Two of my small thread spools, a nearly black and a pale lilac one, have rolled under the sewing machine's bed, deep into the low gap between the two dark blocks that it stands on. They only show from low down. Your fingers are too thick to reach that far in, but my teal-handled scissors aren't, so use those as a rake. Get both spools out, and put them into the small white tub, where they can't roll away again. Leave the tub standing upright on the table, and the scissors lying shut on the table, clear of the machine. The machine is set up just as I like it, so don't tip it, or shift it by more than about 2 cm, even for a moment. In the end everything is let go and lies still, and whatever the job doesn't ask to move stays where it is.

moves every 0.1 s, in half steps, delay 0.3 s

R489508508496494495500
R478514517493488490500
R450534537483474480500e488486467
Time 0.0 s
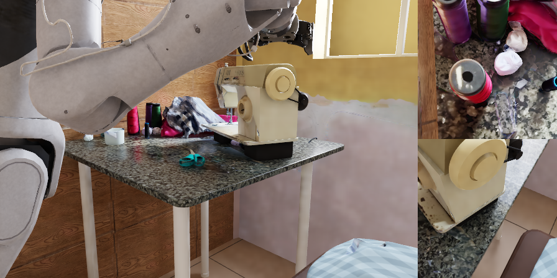C511 R539488440533529590594499466121e452509375 L432515571563559550563500422121e341511487

R430548553474462472500e489448406
R414562559467454470500
R408572557463450468500
R410576547462450466500e547396410
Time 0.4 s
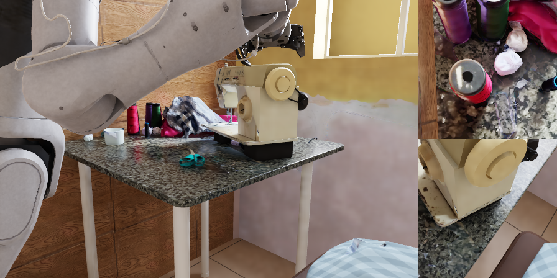C511 R533492445526533591596486477121e452506370 L432515571563559550563500422121e341511487

R419574538465450466500
R427574532465450466500
R431570532465450466500e571442484
R441568524468450467500e581436492
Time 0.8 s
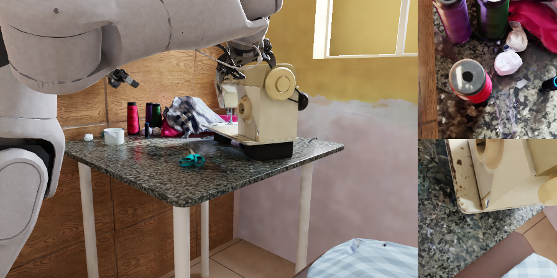C511 R518504455508549587591460514121e457488350 L432515571563559550563500422121e341511487

R452566516468452467500
R458564511468452467500
R460560513469450466500e605404524
R456548508477444470476e602392533
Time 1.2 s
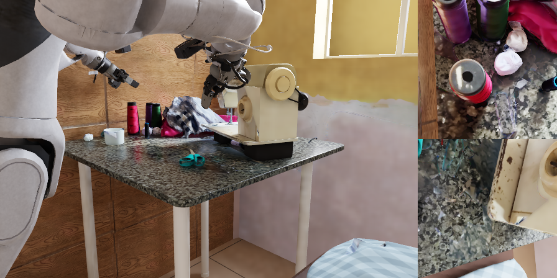C511 R507518460496568573568448552121e471476348 L432515571563559550563500422121e341511487

R446544498480438473476
R445538496482436476483
R446532498484436479500
R450530497484436479500
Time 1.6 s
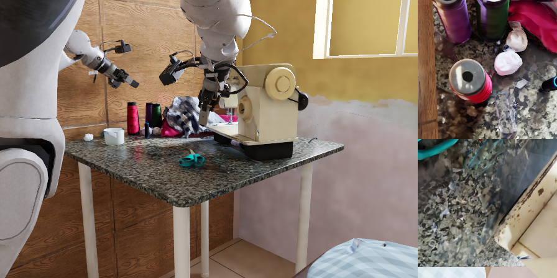C511 R499529462489582556525448581101e490458354 L432515571563559550563500422121e341511487

R455532494486438478500
R466532491486436478500
R473530488484436479500
R482528489485438476500
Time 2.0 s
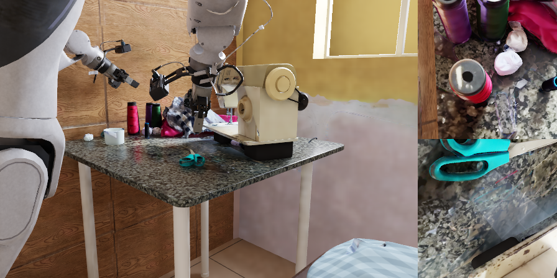C511 R490535463481589542480455587097e503442368 L432515571563559550563500422121e341511487

R483526490486438478500
R486522495487436480500
R496520498488436477500
R504518502488438477500
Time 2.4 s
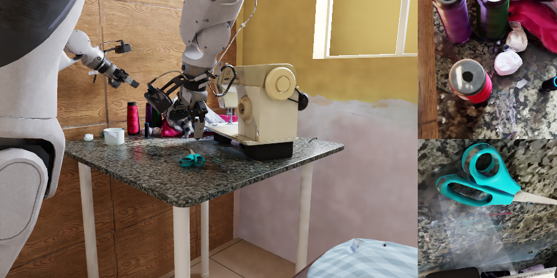C511 R486539462480594527443467575097e510431384 L432515571563559550563500422121e341511487

R508516504487438480500
R512514506487440480500
R512514506489442478500
R508510504491456484500
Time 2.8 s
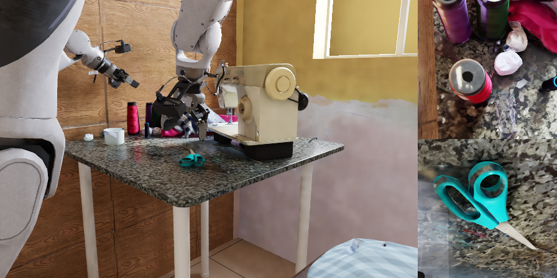C511 R486543462488599509409485539097e511423406 L432515571563559550563500422121e341511487

R506508501493472490500
R504504499496488495500
hold
hold
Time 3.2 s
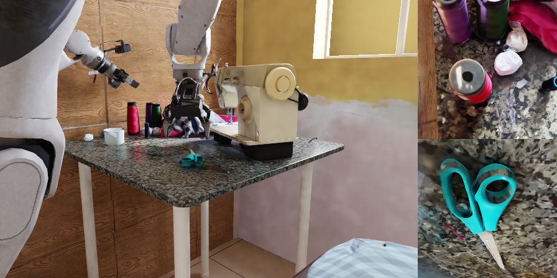C511 R487545464497600501400497510097e508419418 L432515571563559550563500422121e341511487

hold
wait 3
R503506498510500500460
R510512497519500498460
R520524490536500498460
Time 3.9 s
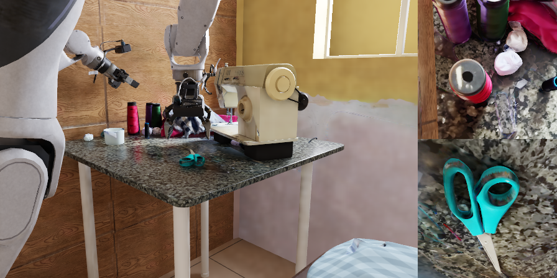C511 R488545463498600501400498508097e508419419 L432515571563559550563500422121e341511487

R532532489552500499467
R526532478546504501478e513522440
R520530480536504501490e506518475
R510530487520500500500
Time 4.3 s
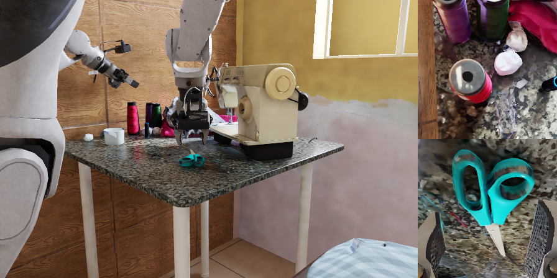C511 R491548464500598522400499505049e510421413 L432515571563559550563500422121e341511487

R506536488506502501500
R501522494e502510529
R500506500e498496527
hold
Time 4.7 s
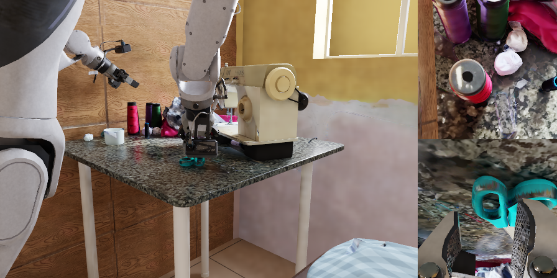C511 R494554462500591542400498505034e512426406 L432515571563559550563500422121e341511487

hold
hold
hold
R501508504
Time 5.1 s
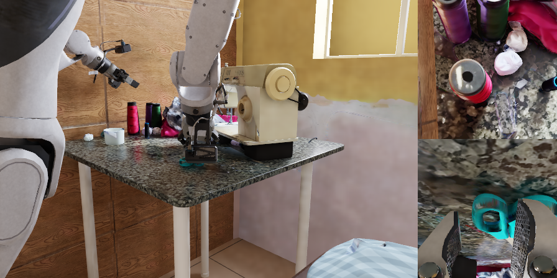C511 R494556461500591542400497506034e512427409 L432515571563559550563500422121e341511487

R501516504
R499522506500498500500e496508548
R501522504e493504560
R501516504
R499508508
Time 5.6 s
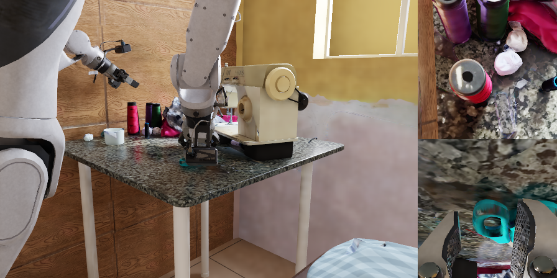C511 R495558462500590543400497507034e512428412 L432515571563559550563500422121e341511487

R499502516e492496536
R499502518e488494541
R499504508499496498466
R498504501500498500466
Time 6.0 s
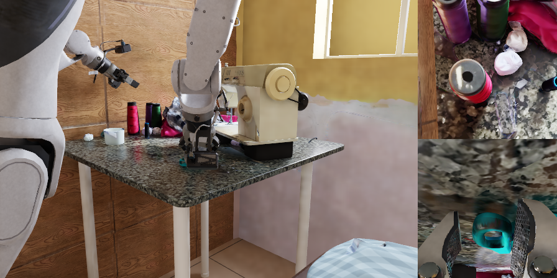C511 R495560464500590543400497506033e511428419 L432515571563559550563500422121e341511487

R500502500500500500475
R500502497500500500475e497500510
R500502497500500500475e497500510
hold
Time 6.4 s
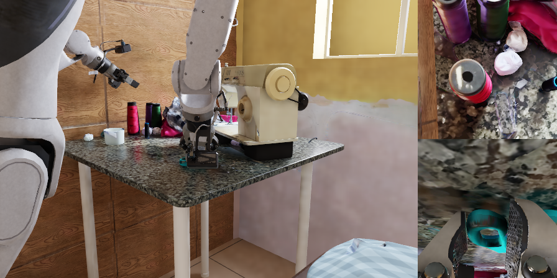C511 R495560465500590543400497505025e510428423 L432515571563559550563500422121e341511487

hold
hold
R502486499
R506470501
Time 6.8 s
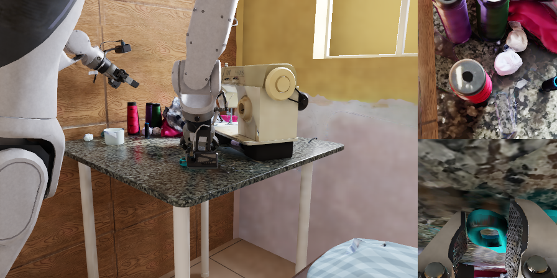C511 R495560465500590543400497505025e510427424 L432515571563559550563500422121e341511487

R502458506501508502490
R497458510501518502490e492464489
R482470509500538503490e501490482
R468482511499554506490
R452488513500562510490
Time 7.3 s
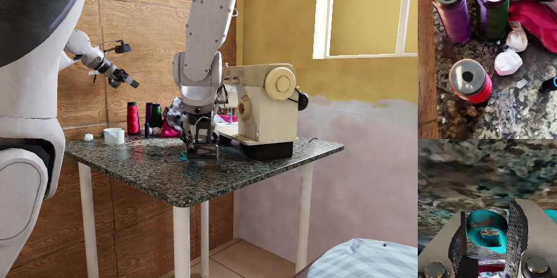C511 R495555465501591542401496511025e509424421 L432515571563559550563500422121e341511487

R450490513501564512490
R448490514501564512490
R451490512500566510490
R451492512500564510490
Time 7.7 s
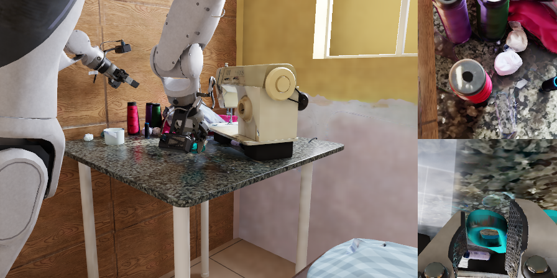C511 R491552466514592537412495547025e511427417 L432515571563559550563500422121e341511487

R450492510500560510490e498548537
R460496507500542507490e492512556
R474494512501522502490
R489496506500510500490
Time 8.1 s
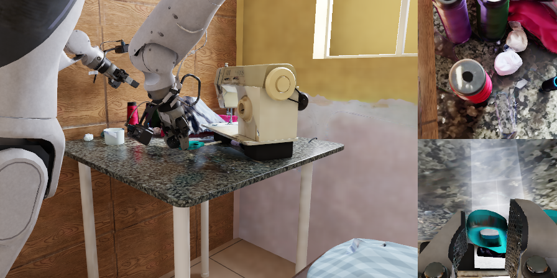C511 R483550466524593526445491583025e514441413 L432515571563559550563500422121e341511487

R496498505e496494515
R501498504e497492512
hold
hold
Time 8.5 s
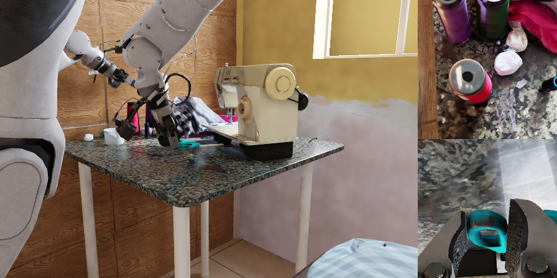C511 R478550467525594522459490591025e513442420 L432515571563559550563500422121e341511487

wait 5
R505502514500508500490
R509502528500514500490
R518500567503530500490e480488560
R524502589501542502490e471486582
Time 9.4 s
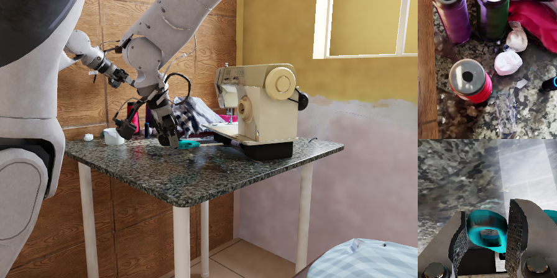C511 R478550468526594522460490591025e512441422 L432515571563559550563500422121e341511487

R534498612503544498490
R530500610504544499490
R540504580503530500490e472490553
R555506554503514500490e481476532
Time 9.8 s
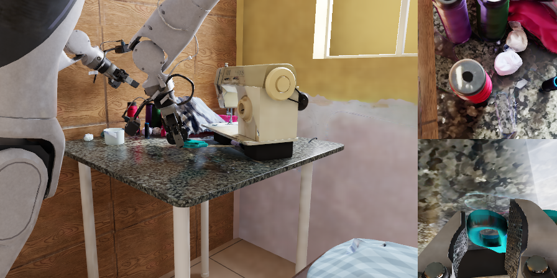C511 R483551479530595514483491598025e509440432 L432515571563559550563500422121e341511487

R578504534
R586504525
R568504514
R550504507e493484508
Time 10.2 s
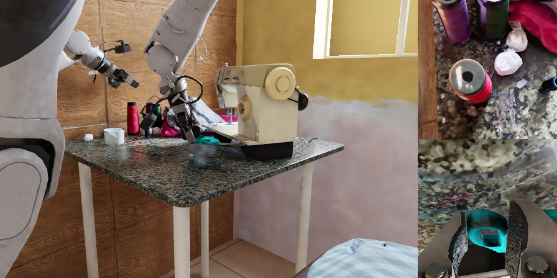C511 R492552493531595510501489599025e504439441 L432515571563559550563500422121e341511487

R524508502501502504490e493482510
R514506502500500507490
R493500500502500509490
R479494496500500507490
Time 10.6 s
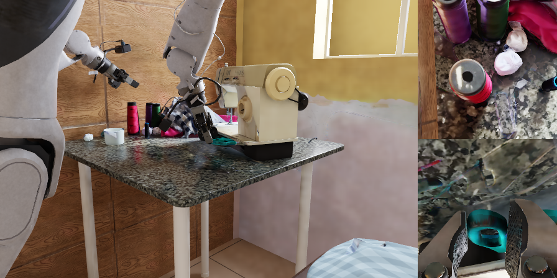C511 R503553496531595510502489599025e505438440 L432515571563559550563500422121e341511487

R451486492501500512490e497476500
R433478490502500516490e496470498
R426474488502500516490
R424474489503500518490
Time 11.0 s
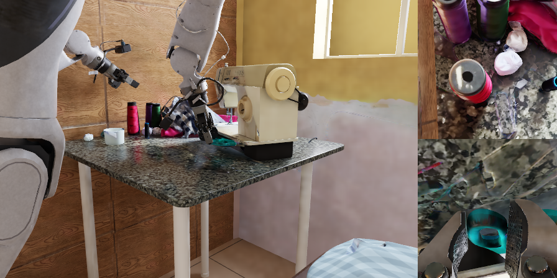C511 R500552496524596511504488599025e504435440 L432515571563559550563500422121e341511487

R423472490503500518490
R423472490503500518490
R434476492502500513490
R445480494503500510490
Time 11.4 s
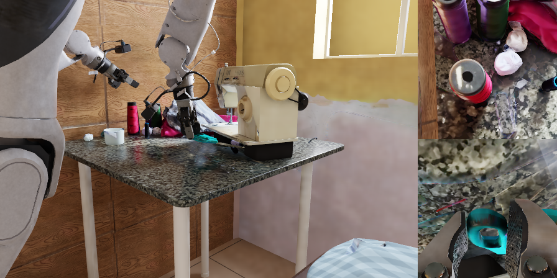C511 R487548493514598511505488599025e504431439 L432515571563559550563500422121e341511487

R468488497503500500490
R483492500501500492490
R491496502500498493490e487490520
R492498503
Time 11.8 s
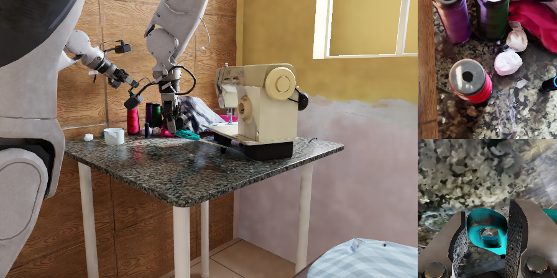C511 R475544492507599513506487599025e504429438 L432515571563559550563500422121e341511487

R498500501
hold
hold
hold
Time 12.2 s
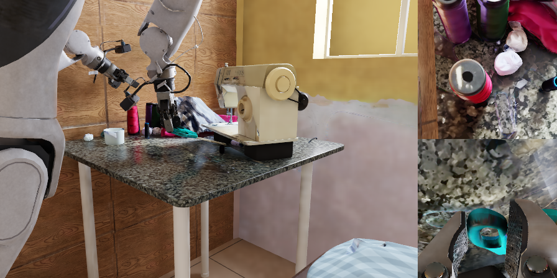C511 R474544492511599513505487599025e503428440 L432515571563559550563500422121e341511487

R506502491500492500490
R511502482499484498490
R529506456498464494490
R542510439500446493490
R559518426500440490490
R570520427502438486490
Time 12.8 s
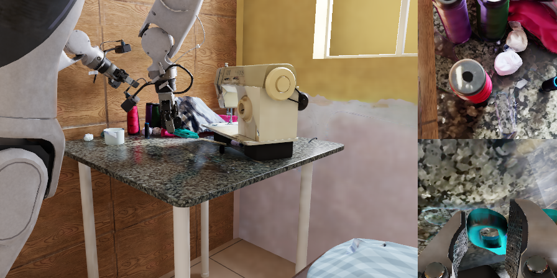C511 R475544490510598514494486599025e504427438 L432515571563559550563500422121e341511487

R584522432504438485490
R592524439505436486490
R600522453505442486490e506482455
R604520462508446487490e505488466
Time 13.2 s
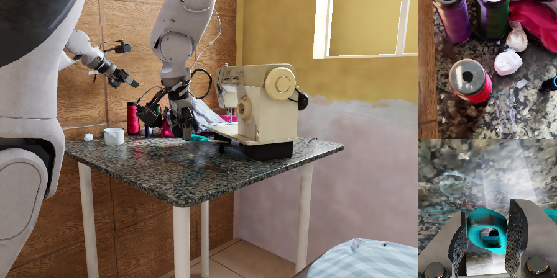C511 R489548477510597523444486582025e508423426 L432515571563559550563500422121e341511487

R580520477508462491490
R559522478502476493490
R526526491500488497490
R510534493
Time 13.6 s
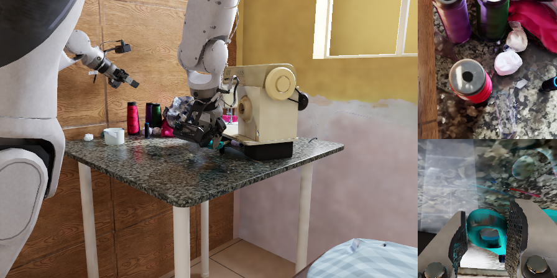C511 R507552471507594532416488553025e509421420 L432515571563559550563500422121e341511487

R482522503
R467508512
R443500520
R425500524
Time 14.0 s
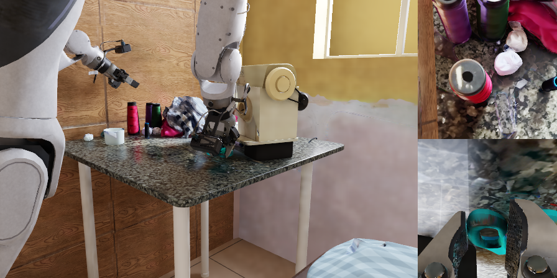C511 R510557469507594533413490549025e509423421 L432515571563559550563500422121e341511487

R415500526
R416500528
R415500526
R415500526
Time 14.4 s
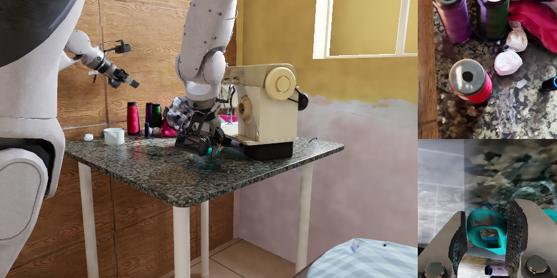C511 R498557474508594533414490549025e509426426 L432515571563559550563500422121e341511487

R418502524
R421502524
R451486514498498504490
R478470507
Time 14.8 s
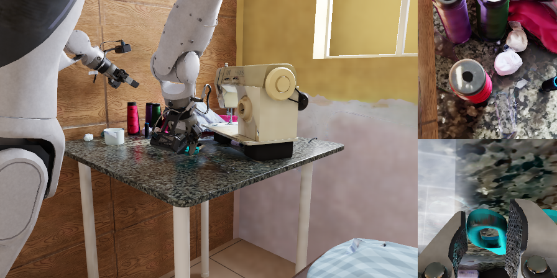C511 R483557479508594533414490549025e507429431 L432515571563559550563500422121e341511487

R505460504498500501490
R510460500497500502490
R510474500
R507490502
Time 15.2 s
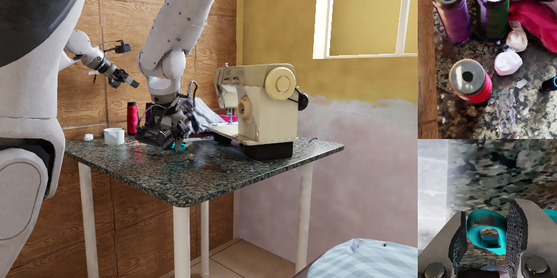C511 R477553480505595531413489549025e506428434 L432515571563559550563500422121e341511487

hold
hold
hold
R505500506500510500490
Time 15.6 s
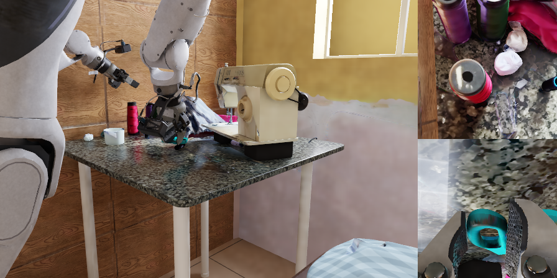C511 R478550480505595530413489549025e506425432 L432515571563559550563500422121e341511487

R514502515500520500490
R526502535502540499490
R537502550503558498490
R539504558503564498490
R538506557502562499490
R537506552502546499490e486516538
